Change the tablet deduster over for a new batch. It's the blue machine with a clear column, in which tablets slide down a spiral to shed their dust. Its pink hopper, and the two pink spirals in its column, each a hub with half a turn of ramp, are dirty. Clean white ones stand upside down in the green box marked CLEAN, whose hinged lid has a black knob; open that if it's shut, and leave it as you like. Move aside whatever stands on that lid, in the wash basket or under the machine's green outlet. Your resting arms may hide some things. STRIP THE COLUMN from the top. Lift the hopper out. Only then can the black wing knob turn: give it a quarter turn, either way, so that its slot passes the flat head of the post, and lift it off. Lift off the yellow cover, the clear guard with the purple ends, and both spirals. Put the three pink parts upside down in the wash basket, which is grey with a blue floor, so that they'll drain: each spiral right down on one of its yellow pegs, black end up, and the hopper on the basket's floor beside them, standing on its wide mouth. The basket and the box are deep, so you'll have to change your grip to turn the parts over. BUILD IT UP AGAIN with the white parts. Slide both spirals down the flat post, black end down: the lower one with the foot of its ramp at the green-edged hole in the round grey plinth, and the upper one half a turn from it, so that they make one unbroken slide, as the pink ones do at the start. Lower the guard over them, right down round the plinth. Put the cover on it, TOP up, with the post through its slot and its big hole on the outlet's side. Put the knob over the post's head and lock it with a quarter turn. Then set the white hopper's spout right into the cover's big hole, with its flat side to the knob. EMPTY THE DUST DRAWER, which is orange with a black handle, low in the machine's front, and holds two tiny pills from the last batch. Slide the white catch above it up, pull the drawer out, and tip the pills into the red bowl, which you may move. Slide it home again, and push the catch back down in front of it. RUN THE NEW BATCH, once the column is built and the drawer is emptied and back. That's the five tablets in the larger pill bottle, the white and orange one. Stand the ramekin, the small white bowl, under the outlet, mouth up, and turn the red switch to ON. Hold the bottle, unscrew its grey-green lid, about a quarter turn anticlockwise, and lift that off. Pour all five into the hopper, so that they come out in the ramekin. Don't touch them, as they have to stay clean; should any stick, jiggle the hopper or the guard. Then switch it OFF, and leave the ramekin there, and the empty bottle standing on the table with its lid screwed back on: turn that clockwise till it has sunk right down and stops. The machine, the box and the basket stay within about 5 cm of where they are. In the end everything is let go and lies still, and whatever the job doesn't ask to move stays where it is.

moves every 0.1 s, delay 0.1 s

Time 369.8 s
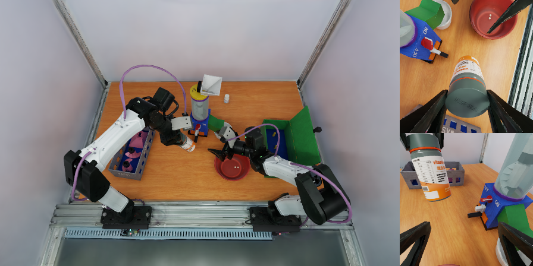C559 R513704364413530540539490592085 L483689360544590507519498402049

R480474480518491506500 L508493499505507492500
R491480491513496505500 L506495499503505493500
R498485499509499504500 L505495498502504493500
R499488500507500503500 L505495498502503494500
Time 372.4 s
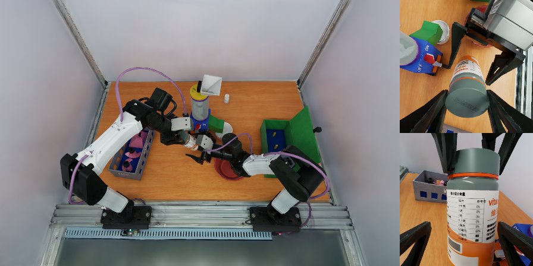C559 R490702361408518534529474592082 L486687360552585507510502401049

R497497504499500501489
R499502502499500500489
R501503500499500499489
R501502500500500500489
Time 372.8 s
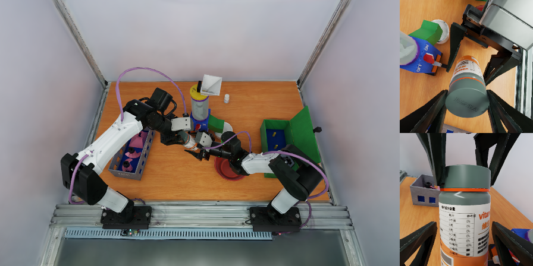C559 R489700362407517534530475592069 L486687360552585507510502401049

R501501500500500500489
R501501500500500500489
R501501500500500500489
R500500499500500500489
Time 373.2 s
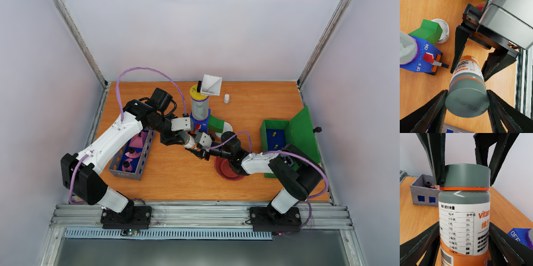C559 R489700362407517534530475592053 L485687360552585507510502401049

R500500499500500500489
R500500499500500500494
R501500500500500500494
R501501500500500500494
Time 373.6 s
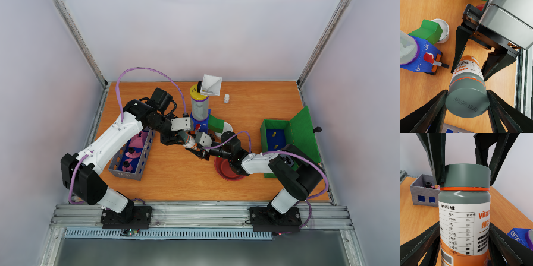C559 R489700362407517534530475592052 L485687360552585507510502401049

R501500500500500500504
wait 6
L500500500494491499500
L500499500488482498500
L500499500479467497500
L499498499473457495500
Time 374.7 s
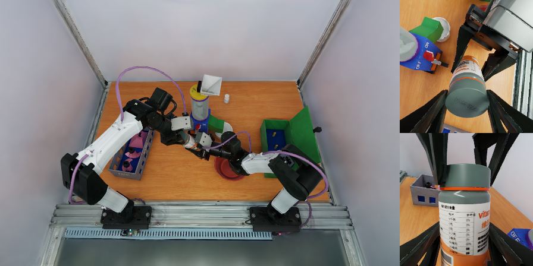C559 R489700362407517534529475592052 L485687360552585507518498402049

L499498499468450494500
L499498498466447494500
L499497498465445494500
L499497498465445494500
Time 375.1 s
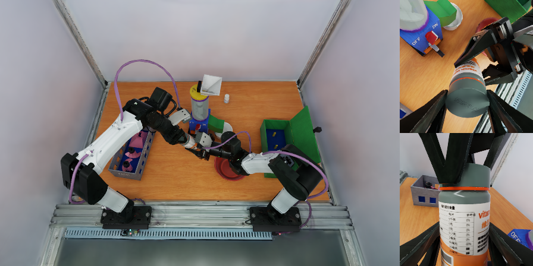C559 R489700362407516534529475592052 L485687360551585508557473422049

L499496497465445494500
R500503500 L499497497465445493500
R500503500 L499497496466447493500
R501503500 L500496496466448493500
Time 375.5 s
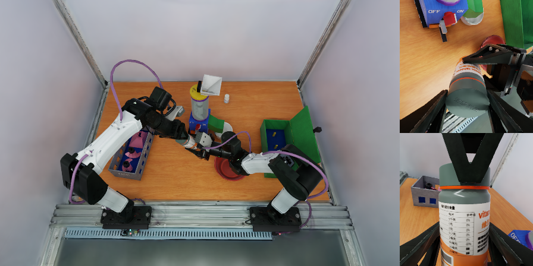C559 R489700362407516533529475592052 L484687361551586508583453471049

R501503501 L497492494473460495500
R501503501 L495488493479470496500
R501503500 L492481494488483497500
R501503500 L491477494494491497500
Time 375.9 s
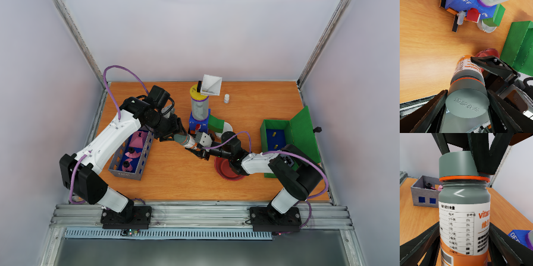C559 R489700362407516534529475592052 L483685361550586508585449515049

R500502499 L494481494497496497500
L496490494497499498500
L498496493497500498500
L500497493
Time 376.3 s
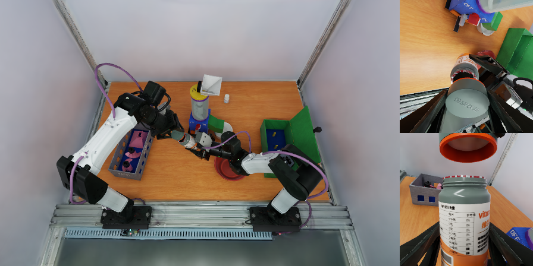C559 R489701362408517535530476592052 L481680361550586509583449521049

L500497495
L501497496
L501497497
R500498500 L500498497
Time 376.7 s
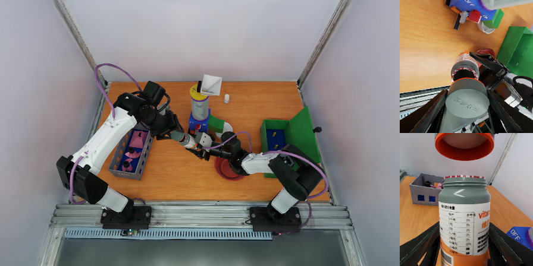C559 R489701362408518534530476592052 L481680360551586507583449522049

L500498498
L499498498
hold
hold
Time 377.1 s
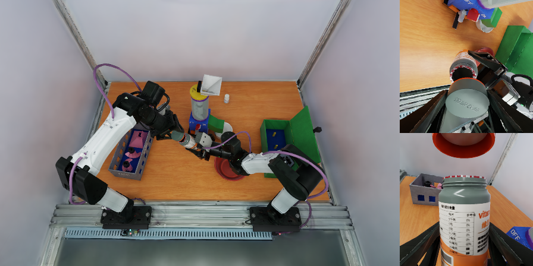C559 R489701362408518534530476592052 L481679359552585507582447522049

L499502500
L500503500
L500503500
L500503500
L500503500
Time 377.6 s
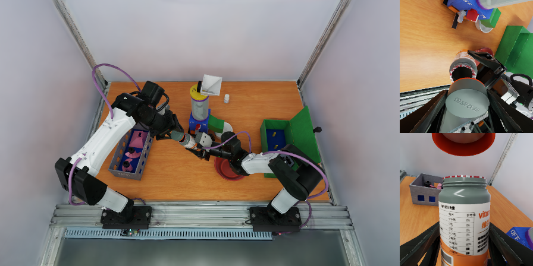C559 R489701362408517535530476592052 L481679359553585508582447521049

L500503500
L500503500
L500503500
L500502500
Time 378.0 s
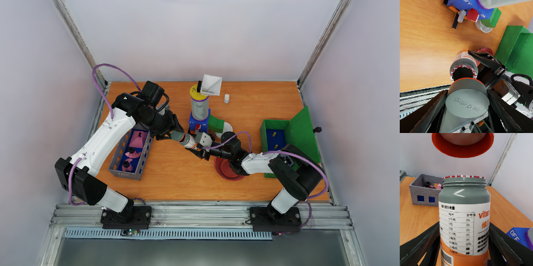C559 R489701362408517535530475592052 L481679359552585508582447521049

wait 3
R509500495496499499500
R518500490492499499500
R538493481486498499500
R555486477480499499500
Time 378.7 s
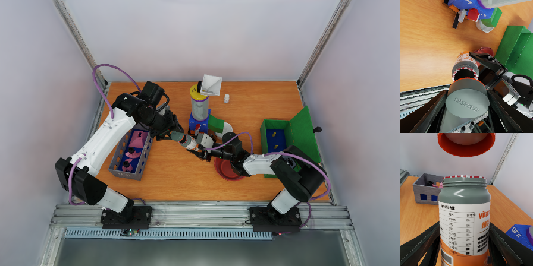C559 R492701360407518533529478593052 L481679359552585507582447522049

R565481474476500500500
R566483471473499500500
R561490469470498499500
R556498470466497498500
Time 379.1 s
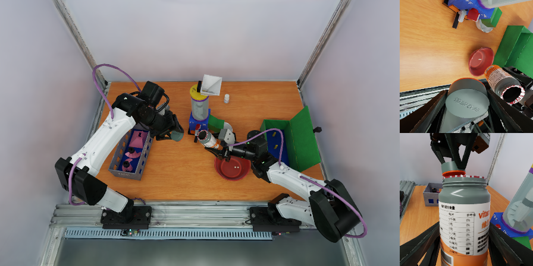C559 R512687356408515535534488593052 L481679359552585507582447522049

R549498472464497499500
R543489475464497501500
R536477479465498503500
R532472480466498505500
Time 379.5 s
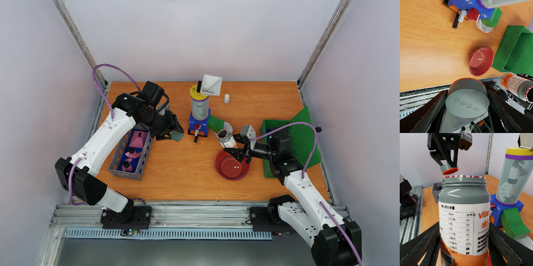C559 R529682352409523535538510592052 L481679359552585507582447522049

R526469483464499506500
R522466487461500508500
R511456499455503510500
R502447509450506512500
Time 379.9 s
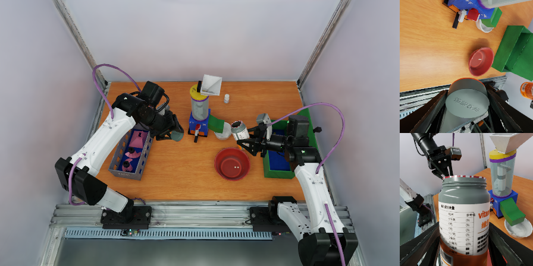C559 R538670353410528533542535584052 L481679359552585507582447522049

R483443518451508513500
R469444524453509514500
R454452526457508512500
R450457534461509510500
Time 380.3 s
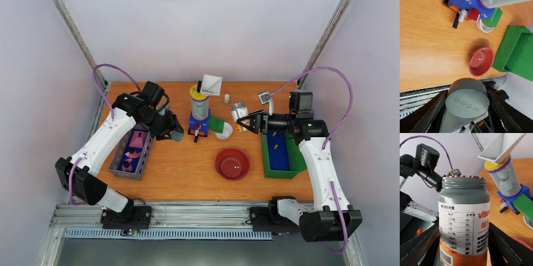C559 R533653360408530527540568562052 L481680359552585507582448522049

R453467541469509507500 L500500501
R457475542476508506500 L499500503501499501500
R472493537484507504500 L508505499506501503500
R483506532490505502500 L517509496510503505500
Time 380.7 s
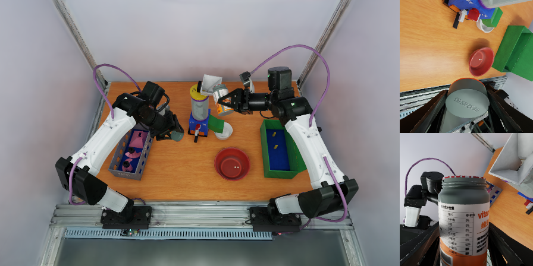C559 R518645371407530521536585538052 L481680359552585507582448522049

R493506520495504501500 L536519488517508509500
R497501512 L550520483524512511500
R498497505 L559522489530515511500
R499497502 L562523498534515511500
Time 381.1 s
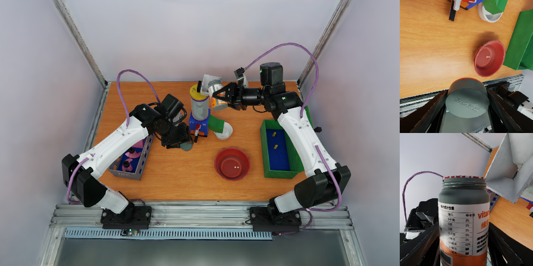C559 R515647377407530522536588531052 L492689352543590509590457505049

R499498502 L563526516536514510500
R499498502 L565534526536515512500
R499498501 L563536539536515512500
R499498501 L562532546536517511500
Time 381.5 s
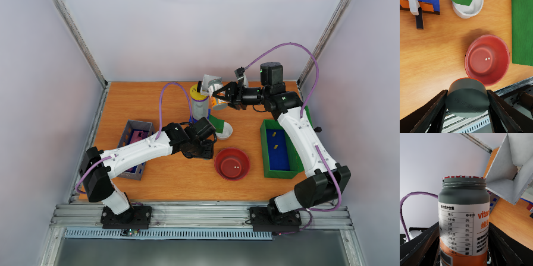C559 R515647377407530523536588531052 L511701349534591525593472477049

R499498500 L558522557535516507500
R499498500 L558512564534516504500
R499498499 L549502559529513501500
L539497550524510500500
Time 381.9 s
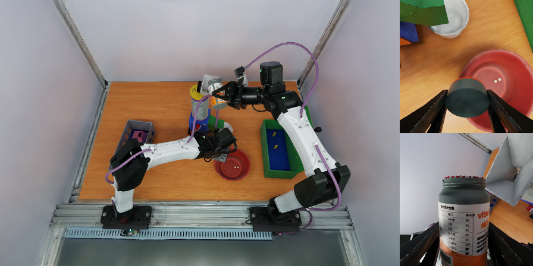C559 R515646378407530523536588531052 L525718360527587540590492457049

L526489535518506499500
L516482526513503497500
R501502499 L511479519510501496500
L508479516508500496500
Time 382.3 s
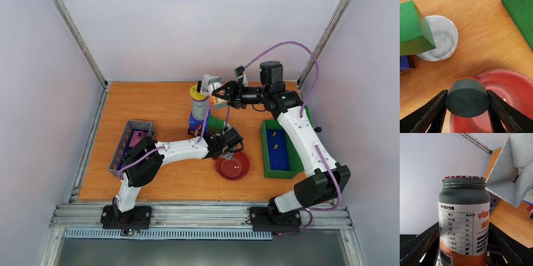C559 R515646378407530523536588531052 L532721367528583547586499449049

L508480515508500496500
L507481514507499496500
L506482512506499497500
L504487508504499498500
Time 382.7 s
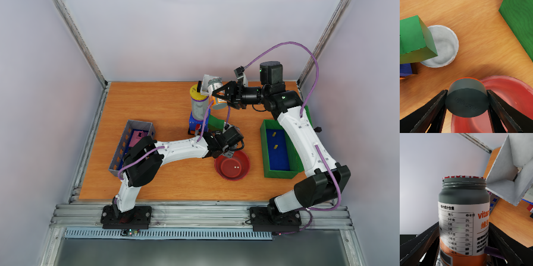C559 R515646378407530523536588531052 L533719369530581551586500449049

L502493504
hold
hold
hold
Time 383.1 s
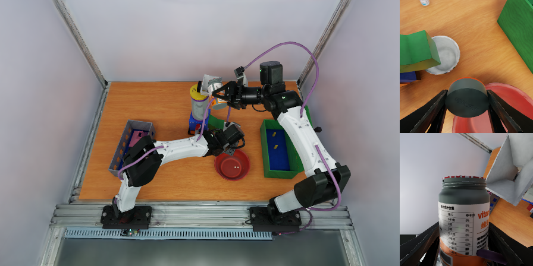C559 R515646378407530523536588531052 L534716371531579553586500450049

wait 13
R498506506498500500500
R496511512497501501500
R495511511490502502500
R494508510484503503500
R495504507481504504500
R495498504480505504500
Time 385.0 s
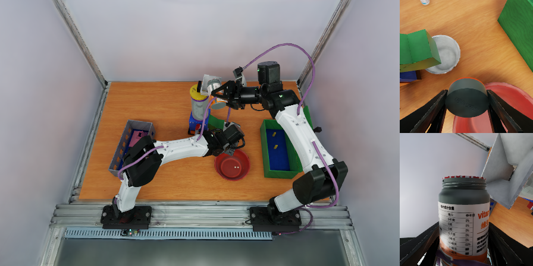C559 R514649380408532522536590522052 L534716371530579553586501450049

R495492502480505505500
R494489502479504505500
R494489502479504505500
R493491502478504505500
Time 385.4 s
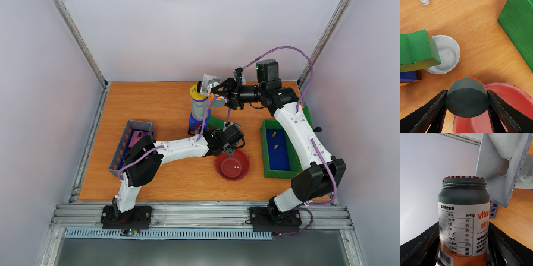C559 R514648381408532522534594504052 L534716371530579553586501450049

R493492500477504505500
R493491500477503505500
R493490500477503505500
R493490501477503505500
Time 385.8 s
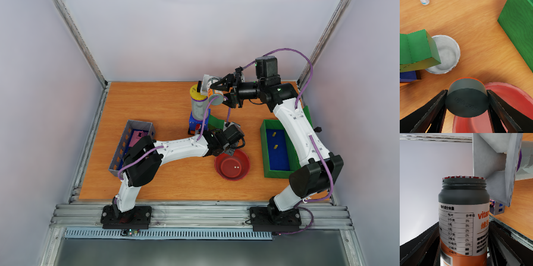C559 R513647383408533521530594485052 L534716371531579553586500450049

R494492501477503505500
R494492501477503505500
R494492501477503506500
R494491502477503506500
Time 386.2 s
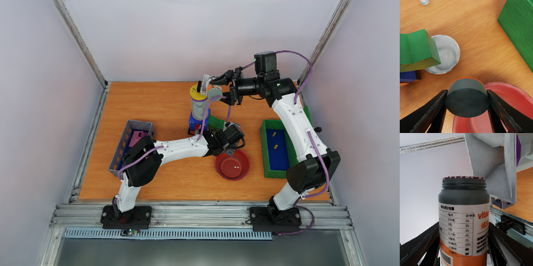C559 R512645384408533519525590466052 L534716371531579553586500450049

R495491503477503506500
R495491504477503505500
R496491504477503505500
R497492504476504505500
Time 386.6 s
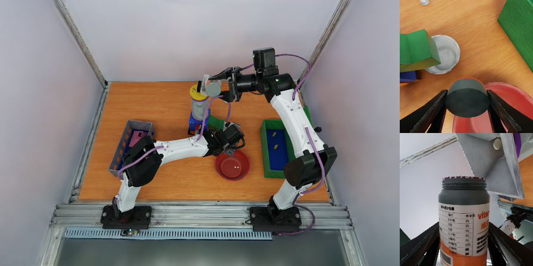C559 R511643386407532517520583448052 L534716371531579553586500450049

R498493504476504505500
R498494504476504505500
R498494505476504505500
R499494506476504505500
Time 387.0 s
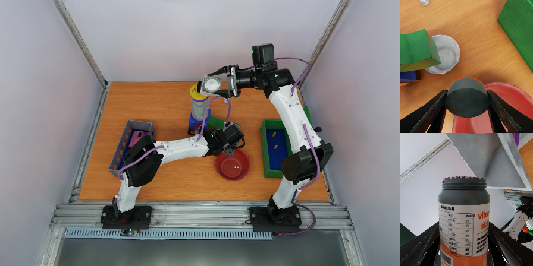C559 R510641388406532515514573433052 L534716371531579553586500450049

R500495507478504505500
R501495508480503505500
R502496506485502504500
R503497504489501503500
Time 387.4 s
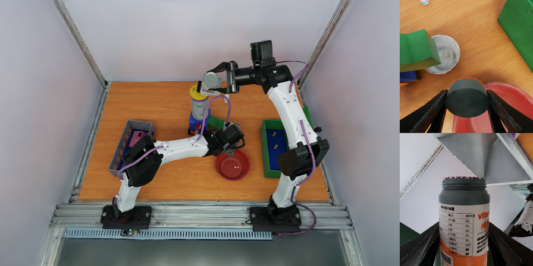C559 R509640390406531513509560421052 L534716371531579553586500450049

R503497501493501502500
R502497499495500502500
R502497500497500502500
R502497500497500502500
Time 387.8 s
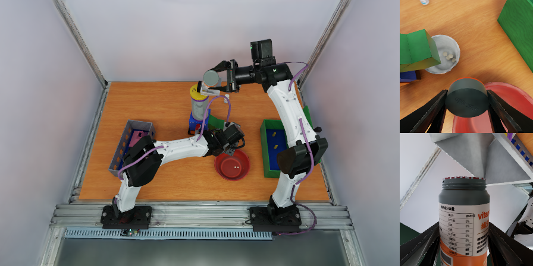C559 R509640391406531512507556418052 L534716371531579553586500450049

R502497500
R501497500
R500498500
hold
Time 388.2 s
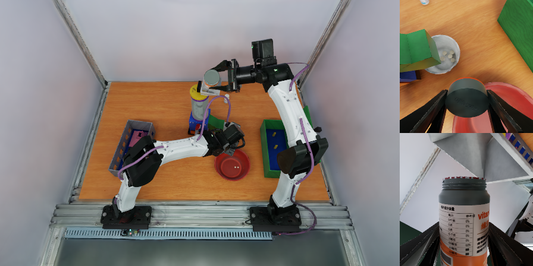C559 R510640391405530512506554416052 L534716371531579553586500450049

hold
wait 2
R500499497511498497500 L491496488495498499500
R500497494522495495500 L482492477490496498500
R501495488537492493500 L466480460483492496500
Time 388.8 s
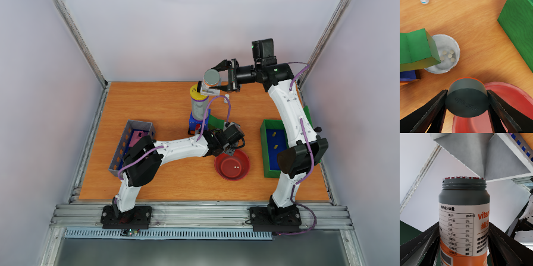C559 R510639391405529512507556417052 L533716370530580552587499450049

R501491482548490491500 L452468447477490494500
R503492478556489489500 L440458443473488492500
R504494476561488489500 L436456444470487491500
R504500478563487489500 L430462453467486491500
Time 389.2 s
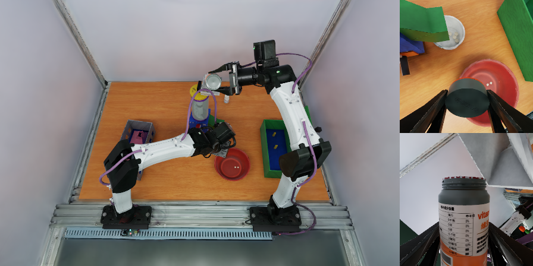C559 R511639388406531514518580443052 L523704359534585541590483459049

R504507483564487488500 L425468462465485491500
R504511489564488488500 L421472475464485491500
R505511493565488488500 L423472481464486489500
R507515485566489487500 L428471492466487487500
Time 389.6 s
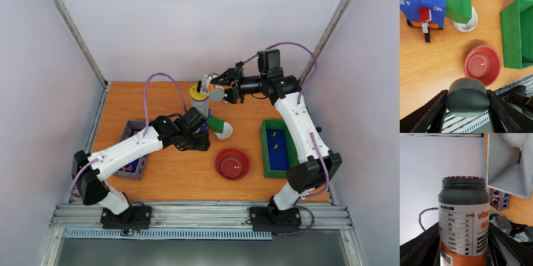C559 R513642382407531517530595492052 L502688353542587525591462482049

R509518475566489487500 L434468501469488485500
R507528464567490486500 L450469507477491486500
R503532458568490487500 L462474508483494488500
R492540462569491487500 L482489497488501492500
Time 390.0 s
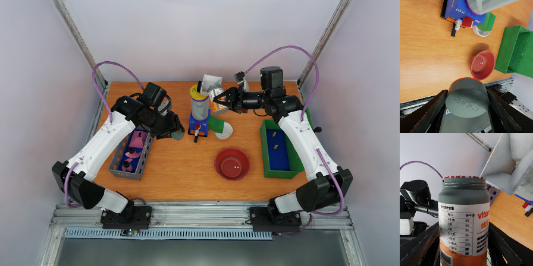C559 R516651372408531522538582542052 L479676361550585516585448512049

R483545471569492488500 L496501491490505495500
R473549486567494490500 L503507487492506498500
R467551496565496492500 L504506490494505498500
R463548506560499495500 L504506492495504499500
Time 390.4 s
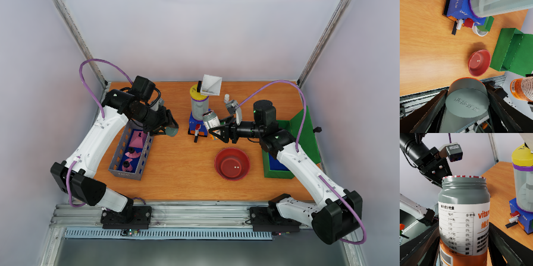C559 R511670359407529525536544582052 L476673361554584511582445516049

R461542511557500497500 L503506494496504499500
R459538518552501499500 L503505495496503499500
R458537521548502500500 L501504496497502500500
R464532518539502500500 L501502498499501500500
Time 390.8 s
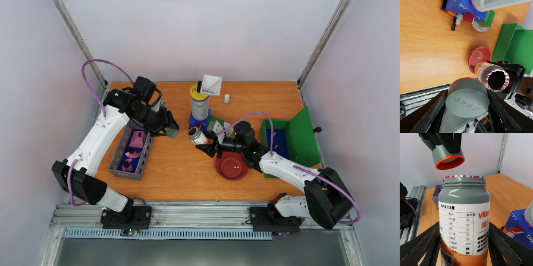C559 R498691358407526527529505595052 L477674360555583507582445515049

R471527513531502500500 L501501500
R485506508524503502500 L506508503
R494492506518504504500 L511515505501499499500
R500486503514504504500 L515524504
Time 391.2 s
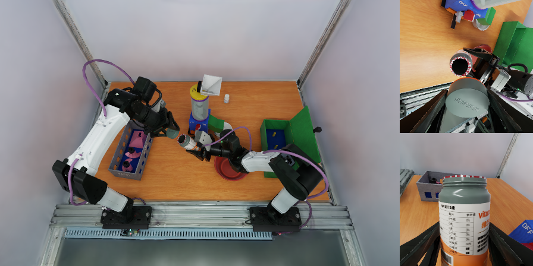C559 R489704361407523529526485595052 L477675359555583506582445515049

R501488501510503503500 L517528503500499500500
R502494499507503501500 L513517505
R502496499506503501500 L508506508503497499500
R502497499505503501500 L503501509504496499500
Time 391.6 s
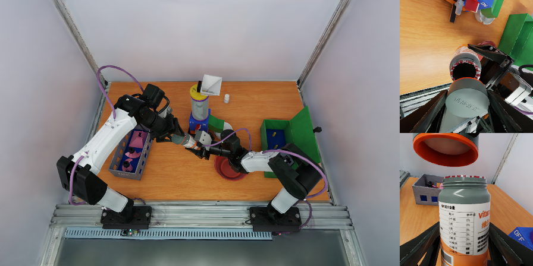C559 R489701362407519532528479594052 L481682358555584502583445514049

R502497499503502501500 L501502508503496500500
R501496500 L500502506502496500500
R501496500 L500501505502497501500
R500497500 L499501504501497501500
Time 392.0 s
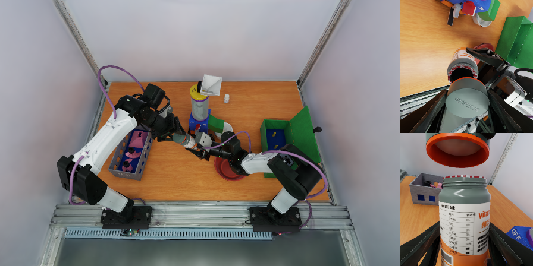C559 R489701362408518534530476592052 L482683359556583504582444514049

R500498499 L499500503
L499500502
hold
hold
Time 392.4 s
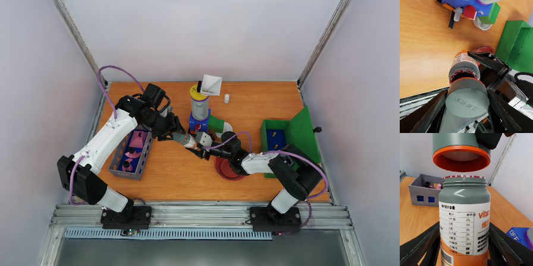C559 R489701362408517535530476592052 L482683360555583506582445516049

hold
hold
L498502501
L497504503
L497504503
